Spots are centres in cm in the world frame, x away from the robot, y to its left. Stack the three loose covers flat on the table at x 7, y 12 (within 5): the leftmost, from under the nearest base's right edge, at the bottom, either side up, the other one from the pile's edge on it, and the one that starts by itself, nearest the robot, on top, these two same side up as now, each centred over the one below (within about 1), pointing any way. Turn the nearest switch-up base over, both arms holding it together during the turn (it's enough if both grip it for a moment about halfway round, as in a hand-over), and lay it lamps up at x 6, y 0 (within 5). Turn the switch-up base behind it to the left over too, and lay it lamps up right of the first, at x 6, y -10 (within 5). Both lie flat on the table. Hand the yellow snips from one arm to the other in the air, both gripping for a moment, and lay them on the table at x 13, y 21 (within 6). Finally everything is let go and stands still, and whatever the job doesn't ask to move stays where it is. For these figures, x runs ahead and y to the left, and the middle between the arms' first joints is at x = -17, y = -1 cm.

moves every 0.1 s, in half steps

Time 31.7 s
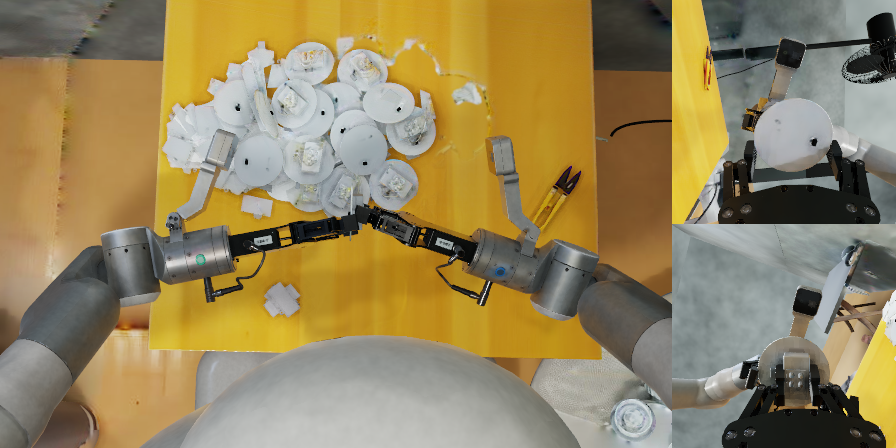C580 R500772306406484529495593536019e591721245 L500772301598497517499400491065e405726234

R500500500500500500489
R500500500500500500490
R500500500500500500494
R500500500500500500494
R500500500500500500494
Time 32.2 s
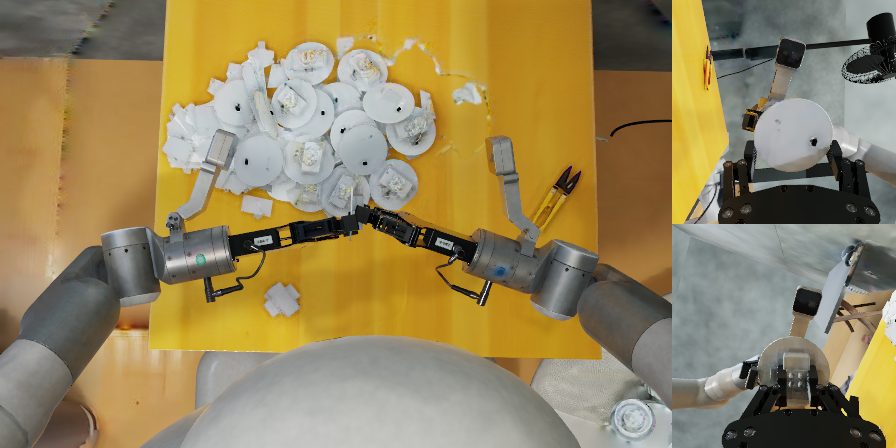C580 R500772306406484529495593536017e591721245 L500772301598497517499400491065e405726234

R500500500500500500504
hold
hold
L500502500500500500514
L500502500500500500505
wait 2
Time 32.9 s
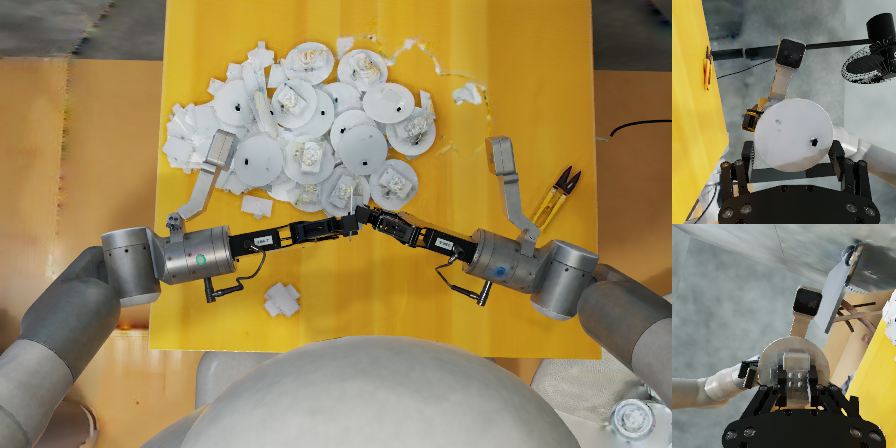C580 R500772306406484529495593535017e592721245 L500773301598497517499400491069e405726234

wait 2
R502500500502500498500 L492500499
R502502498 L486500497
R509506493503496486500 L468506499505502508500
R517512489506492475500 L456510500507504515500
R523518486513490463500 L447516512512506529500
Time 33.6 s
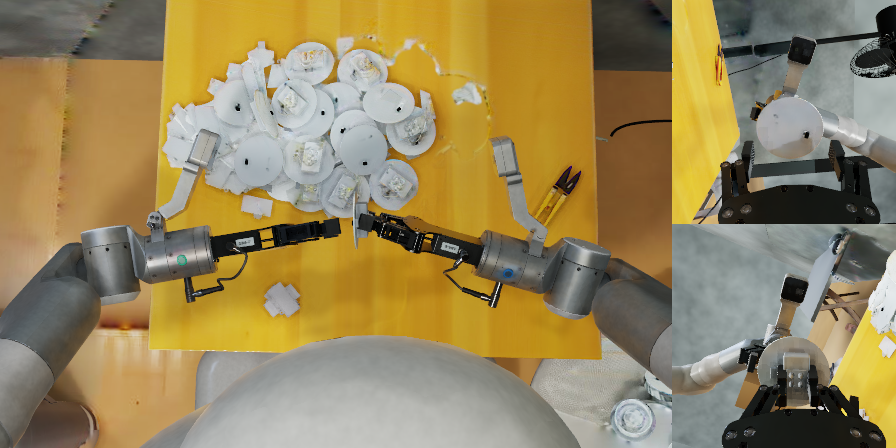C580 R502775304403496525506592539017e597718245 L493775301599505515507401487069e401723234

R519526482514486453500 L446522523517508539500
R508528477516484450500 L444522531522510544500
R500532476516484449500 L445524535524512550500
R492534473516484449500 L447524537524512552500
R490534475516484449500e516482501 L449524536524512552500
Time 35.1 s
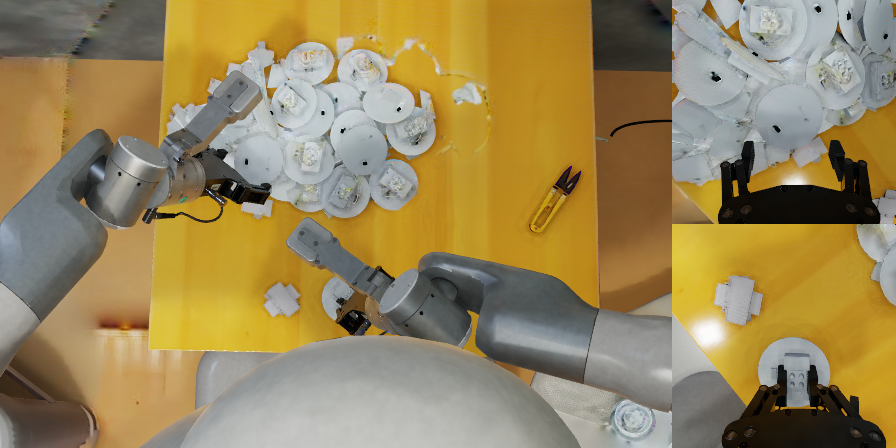C580 R498809284473595516560504580017e589719254 L464801324537590525576486437069e396716247

R493528489503496486500 L496502502
R493522493
R502514500
R500506500
hold
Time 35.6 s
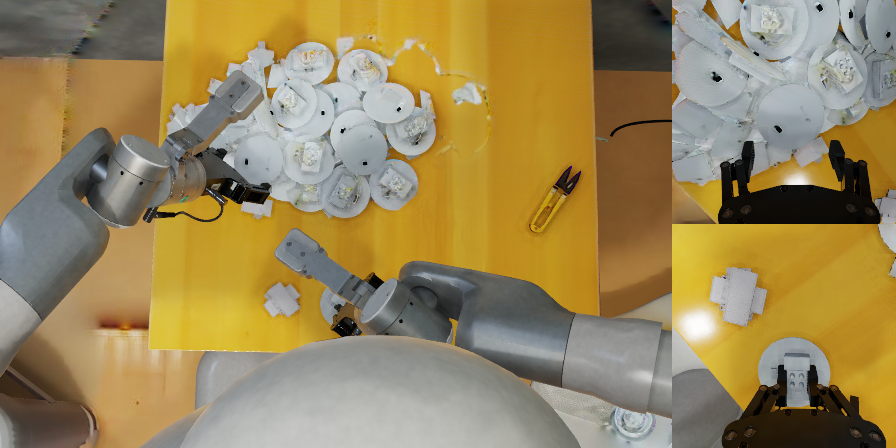C580 R497812283477596516560501580017e585721254 L464801324537590524576486437069e396716247

hold
hold
hold
R500500500502500498515 L500506500
R502500500502498498515 L502510500
R502498498500498500511 L506520501
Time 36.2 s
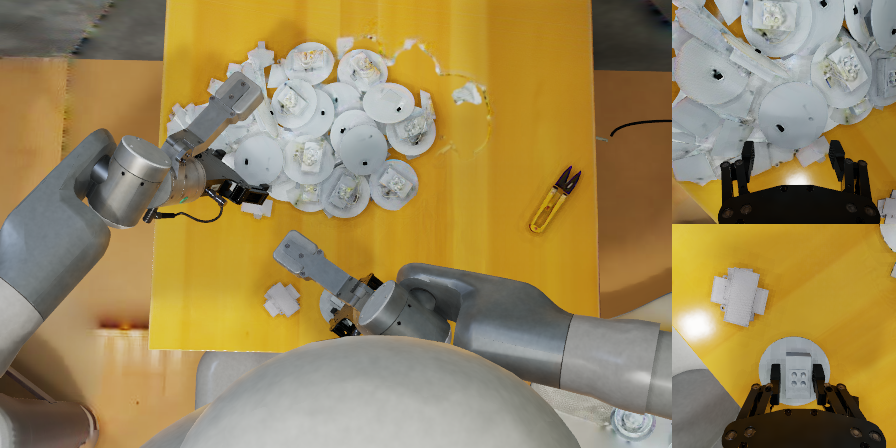C580 R497813282477596517559500580030e585721254 L464803324536590525576487437069e397716248

R502494500 L510526503
R504476504 L514526505
R506462503 L517522509
R511454507 L515512509
R512452505e521482510 L513506509
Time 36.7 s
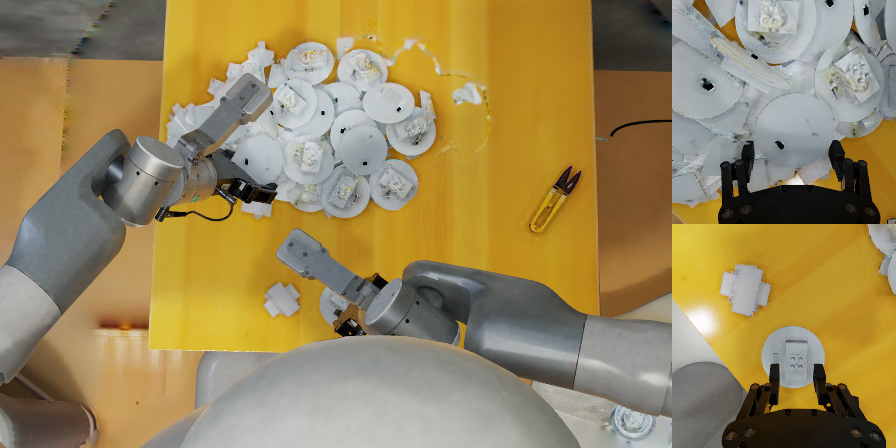C580 R499805282477596516559501581031e588719253 L466808326536590524576487437069e400718250

R510464505e517482517 L509502507
R507476507 L506500503
R502488506 L504500502502500500494
R502496504 L504500500502500500494
R502498504 L504500500500500500488
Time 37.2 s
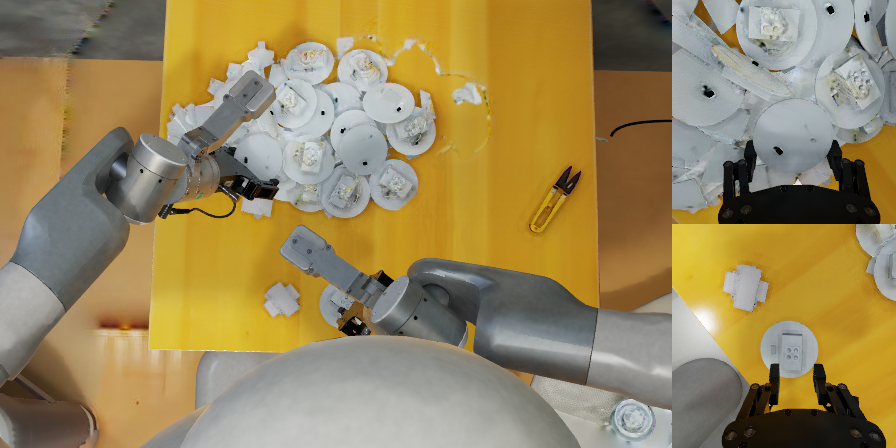C580 R500802282477596516559501581031e590717255 L467808327536590525576487437064e401719250

R502498504 L502500498500500500488
R500498504 L502500498500500500488
R500498504 L500500498500500500494
L500500500500500500494
L500500500500500500494
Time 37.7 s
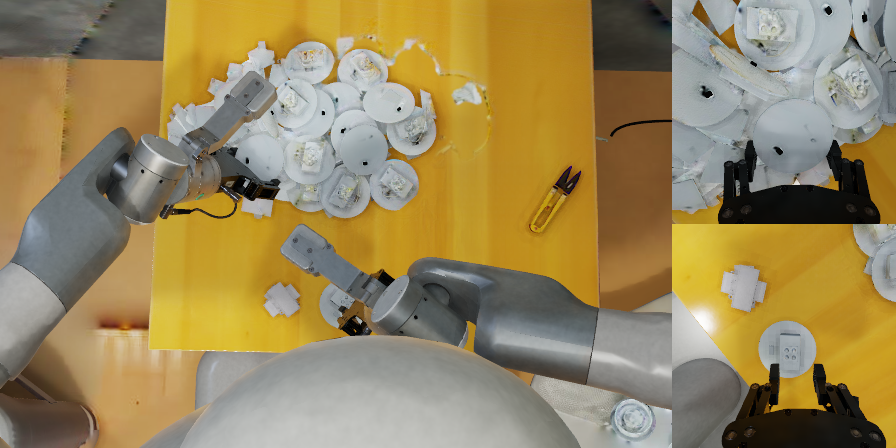C580 R500802283477596517559500581031e591717255 L467808327536590525576487437064e401719250

L500500500500500500504
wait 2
R502496502496504504500 L498498498
R504494504495506508500 L498494498
R513488511490514521505 L494484497
R517482515482518530505 L492476497
R530476526479524536500 L493468491500500498500
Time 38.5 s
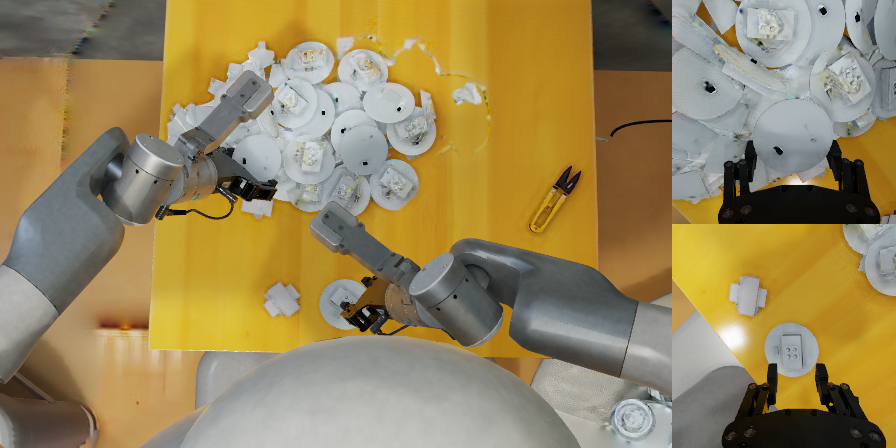C580 R501798284460591509565521573035e598712253 L466804325536590525576487437064e399718249

R530472528477528540500 L497460484500500496500
R537476529477528540500 L508458477497500484500
R536478527475528540500 L522458474496500472500
R538480525475528540500 L534462471492500458500
R536480525475528540500 L543464468490500449500
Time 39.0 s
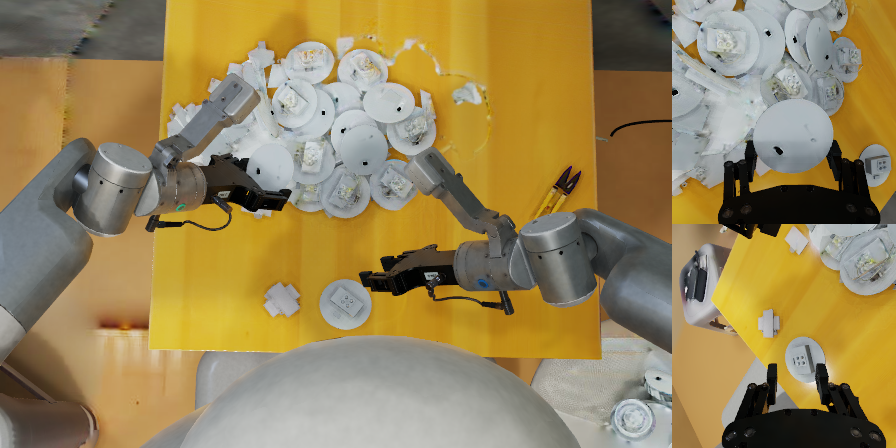C580 R507789291429570504563562547035e609705246 L474793319559578521569464437064e393715244

R530480524473528540500 L541470468489498447500
R524480524475528540500 L543470468489498447500
R514478525475528540500 L543472468489498447500
R508476525473528542500 L548470470489498445500
R502474528475528542500 L549472468489500445500
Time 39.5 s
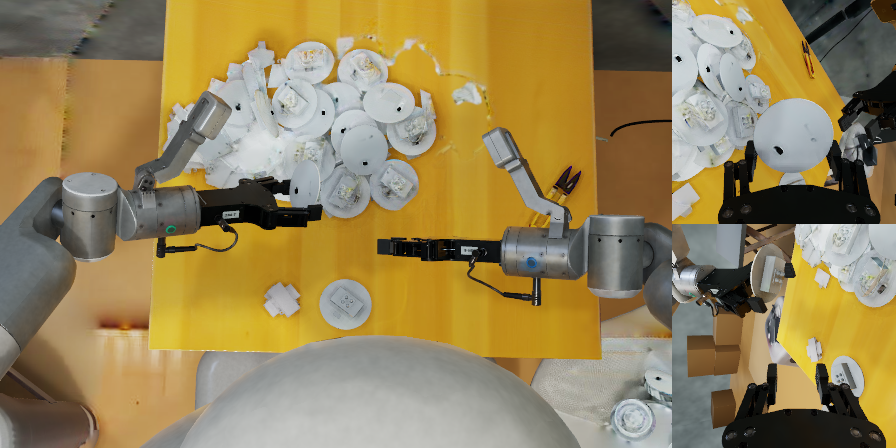C580 R510780298408538512539591515035e610706241 L487783311590540516541429442064e395718239

R500476528475528542500 L549472468489500445500
R496474526475526542500e476536478 L550472470489498445500
R496476522473524540500e474538476 L552472470489498447500
R498480518477522534500 L544476474490500457500
R499486514484518527500 L534482479491500465500
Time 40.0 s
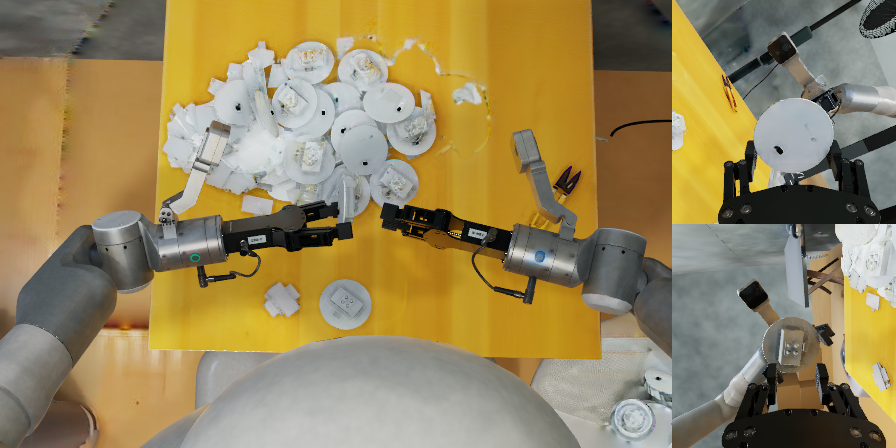C580 R509772305404508528505599490035e605713238 L498775303599496514504414449064e406726238

R499494506491510517500 L519490490496500478500
R500502500495504506500 L512496495499500490500
L504498502
L500498504
hold
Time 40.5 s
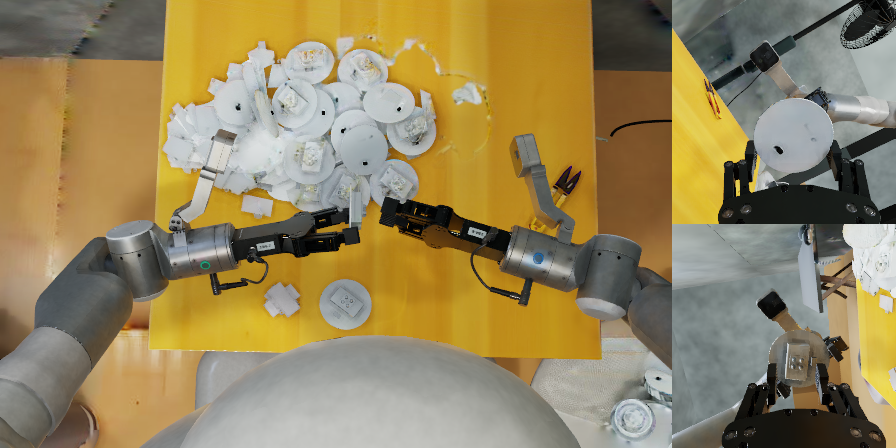C580 R509771306405504531500599487035e604715237 L501775302598489514498413451064e411728239

hold
hold
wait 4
R494500501500500502500
R488500503500502504500
R478502504501502508500
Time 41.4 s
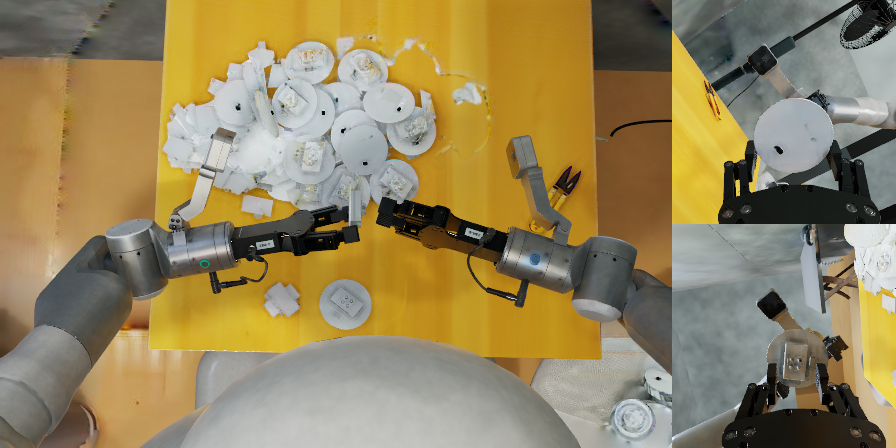C580 R507771306405501532497599487035e602716237 L500774302598489514498413450064e411728239

R470502505501502510500
R468504501501500506500
R470502501500500504500
R480500502
R488500501
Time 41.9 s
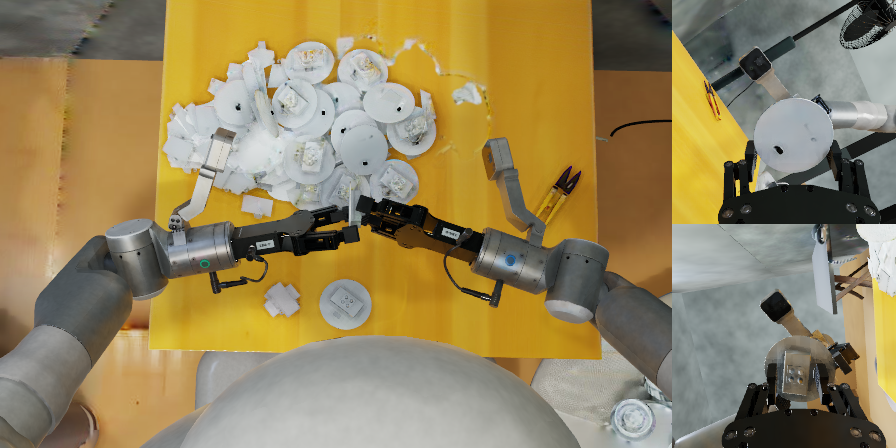C580 R501771307405496532492599487035e598719238 L500774302598489514498413450064e411728239

R496500500502500498494
R498500500502500498494
R498500500500500500488
R500502500500500500488
R500502500500500500488
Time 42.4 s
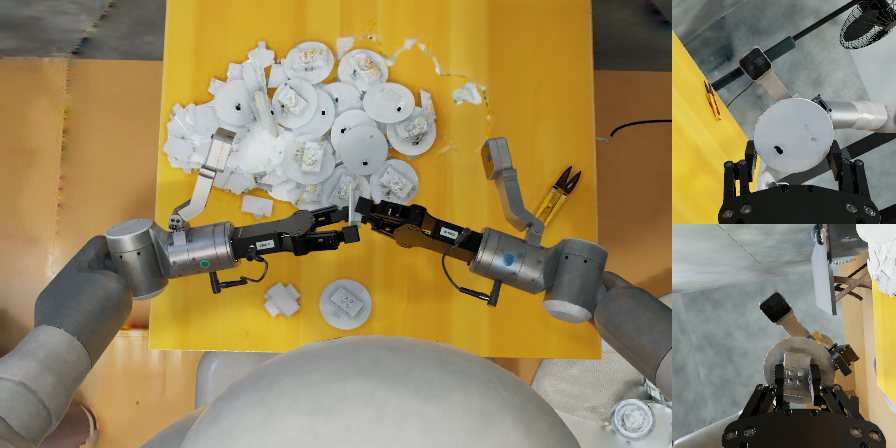C580 R501771307405497532492599487021e597719238 L500774302598489514498413450064e411728239

R500500500500500500488
R500500500500500500489
R498500500500500500490
R500500500500500500494
R500500500500500500494
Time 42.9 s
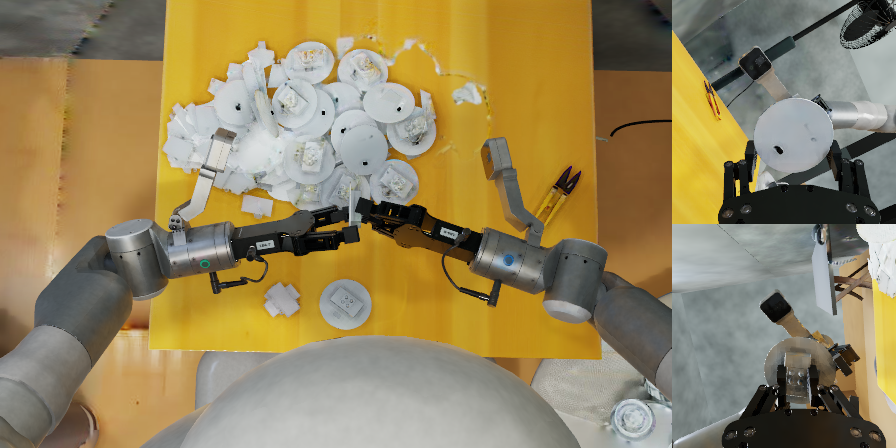C580 R501771307405497532492599487018e597719238 L500774302598489514498413450064e411728239

R500500500500500500494
R500500500500500500504
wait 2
L500500500500500500514
L500500500500500500506
hold
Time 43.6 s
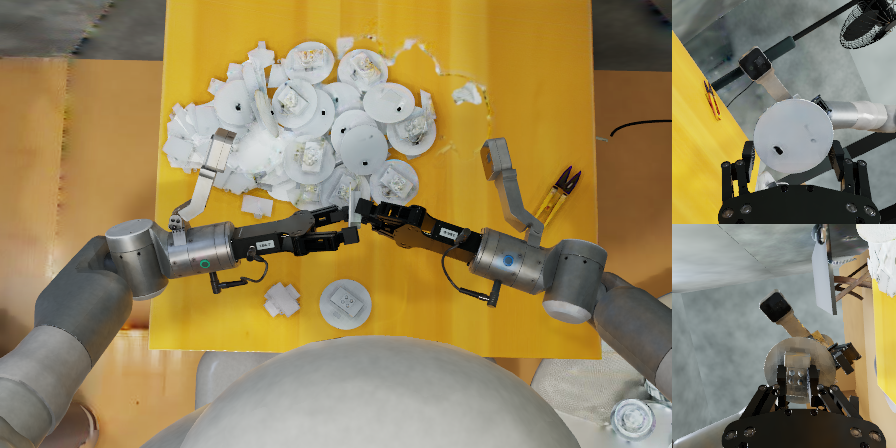C580 R501771307405497532492599487018e598719238 L500774302598489514498413450068e410728239

hold
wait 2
R500500500502500498500 L494500497
R502502500 L486500495
R509506493507492489500 L471500494504502506500
R519512488510488479500 L461502491511506509500
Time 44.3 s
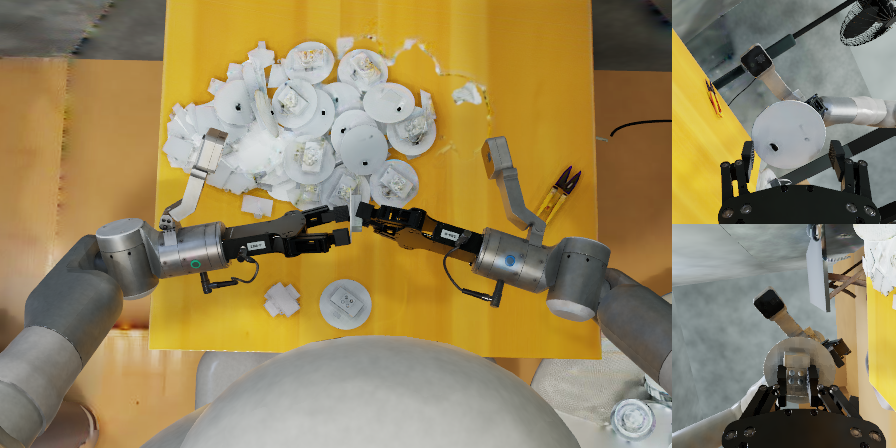C580 R502773306404501529498600490018e599718239 L497774302599491513499415448069e408727239

R527518486517482466500 L457502494524510518494
R528524478523478460500 L460500497532514525494
R528528480527476458500 L460496501539518529488
R524532476526474456500 L462498503543520533488
R520532474526474456500 L464498507545518534488e450452520
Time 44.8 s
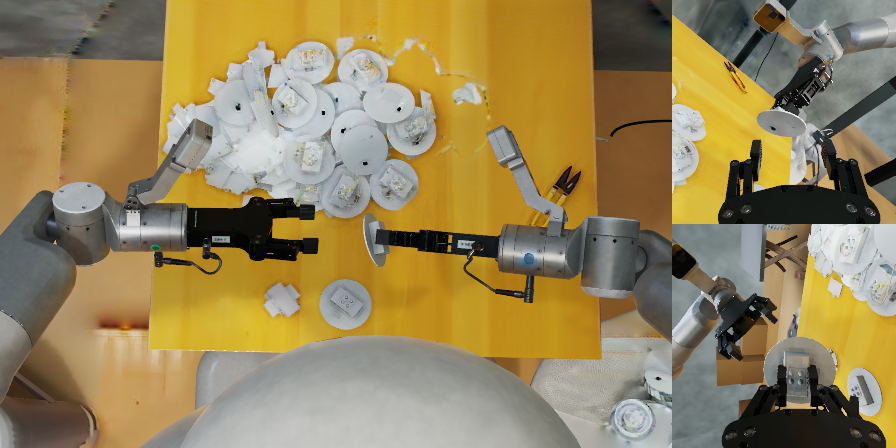C580 R508782299407534512536592514018e607710241 L487774301599514499508437423053e397719241

R518534474526474456500 L466496505545518532488e449450518
R518534474526474456500 L464498503543520535488
R518534472527474458500e512488497 L464498505543520535491
R518534470527474458500e508494495 L466502507545520532495
R516534471525476458500 L468506507545520532500
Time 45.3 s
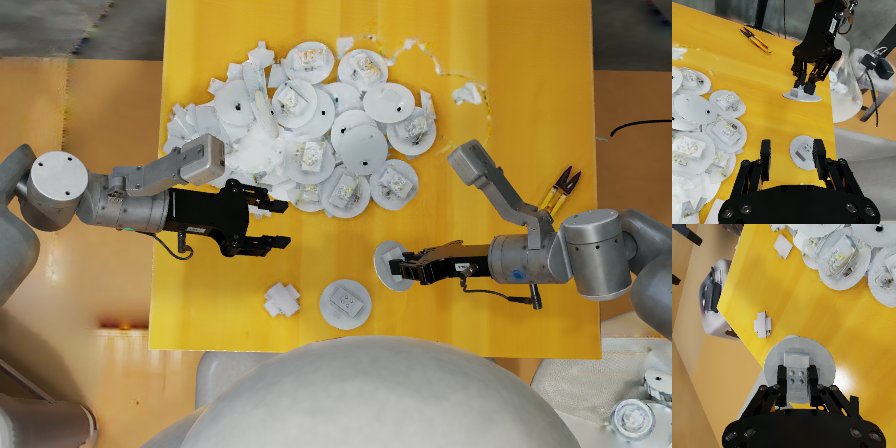C580 R514793292427568505562564546018e610706242 L478775302589546494506476403039e387708244

R515534469524474456500 L474510506539518529500
R516534471524474456500 L476510506534516525500
R514532471525474458500 L484508503524512518500
R511534469525472458500 L490504503515506511500
R509534469523474460500 L496502502508502505500
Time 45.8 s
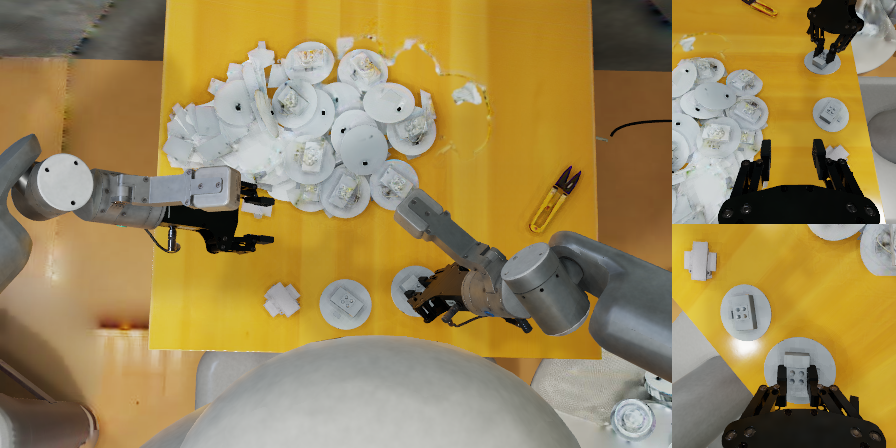C580 R520804285460591510567522571017e608707244 L474777304579561497497499400038e383703244

R506532471523476462500
R502532476516482473500
R498532476508486481500
R503526490505494490500e483518493
R499520494e491512491
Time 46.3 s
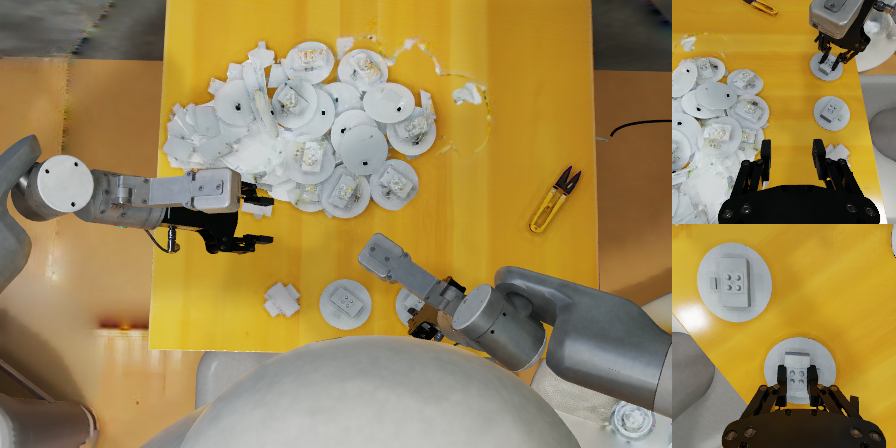C580 R522811281477596517560500580017e603712244 L474777304579562498497500400038e383703244

R500512496
R498504498
hold
hold
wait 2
R500502498500500500515
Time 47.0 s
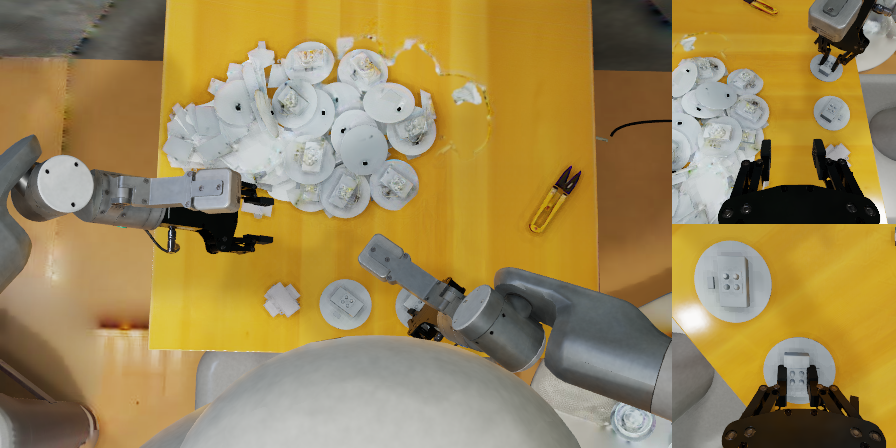C580 R522812281477596517560501580019e603713244 L474777304579562498497500400038e383703244

R500500498500500500515
R500496500500500500511
R500492500
R504478502500500500507
R508464503502500500506
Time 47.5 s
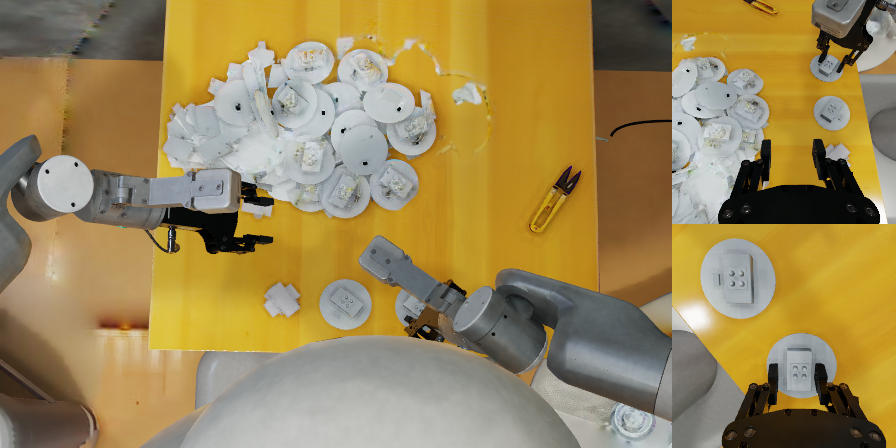C580 R522810280477596516560501580035e604712243 L474777304579562498497500400038e383703244

R519450510506510499500
R527442516508518501500
R538454521512532503500
R545466528518544502500
R548480526520550502500
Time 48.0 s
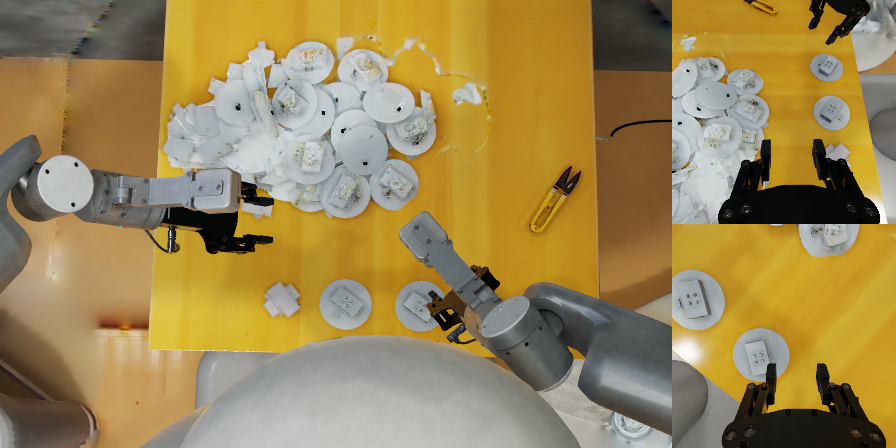C580 R531798287483592534579492560036e610709234 L474777304579562498497500400038e383703244

R546488526520552504500
R546494526518552504500
R546498526518552504500
R547502528520552504500
R549506528520552502500
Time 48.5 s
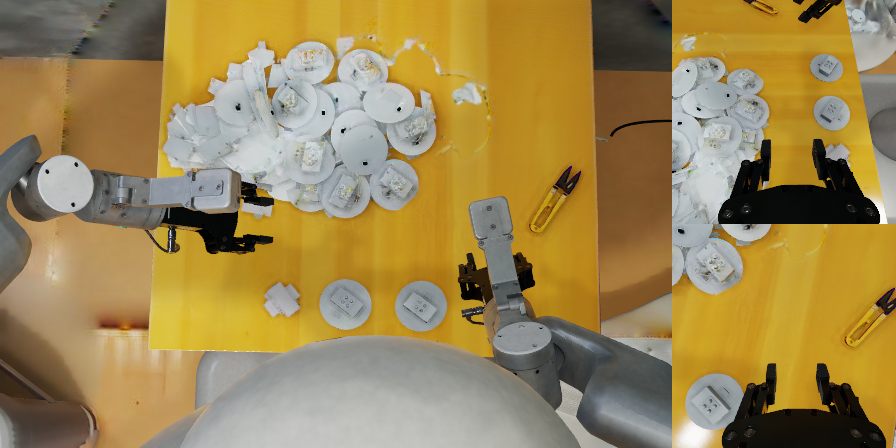C580 R543797296502583556598488514036e607713225 L474777304579562498497500400038e383703244

R547512528520554502500e461538461
R545514530520554504500e452544460
R546520526520554504500
R549522530520554504500
R543526529520550504500
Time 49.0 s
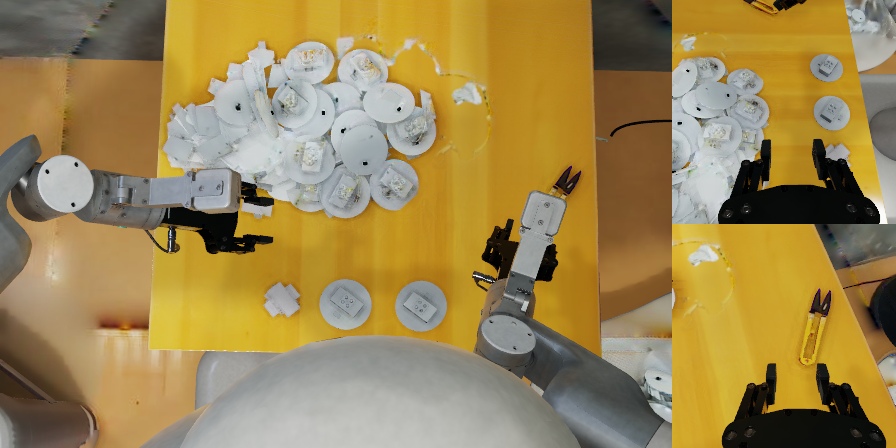C580 R556801305530571564593494463036e596723218 L474777304579562498497500400038e383703244

R541524529518546502500e428540482
R530520520512534503500e436532479
R521516508508526503500
R510508505504512502500
R502502504
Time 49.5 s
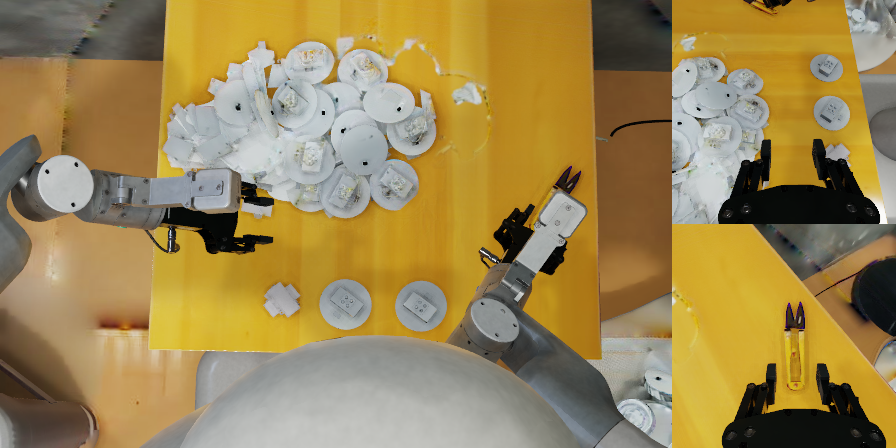C580 R562805309543566562582500443036e584729216 L474777304579562498497500400038e383703244

R502498504
R502498504
R502498504
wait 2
R502502504
R504508506
R507516509500502498500
R507522511e474510496
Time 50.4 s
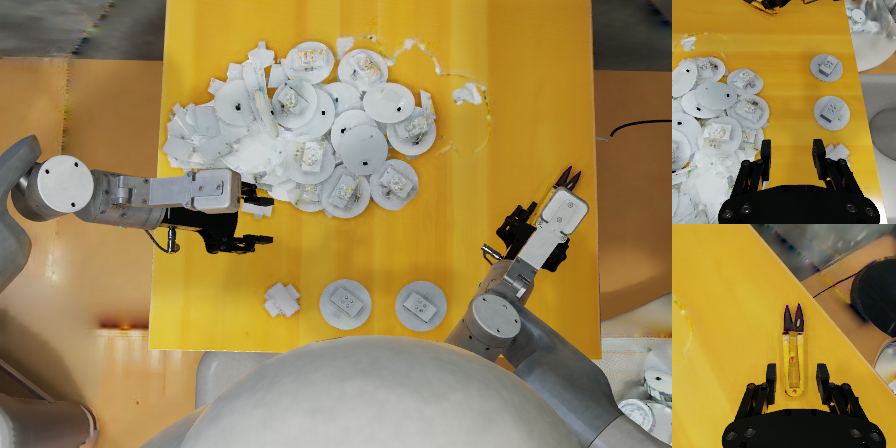C580 R563807311544565562582500443036e584729217 L474777304579562498497500400038e383703244

R505524512e471510492
R506530501
R504524500
R502514502
R500506504
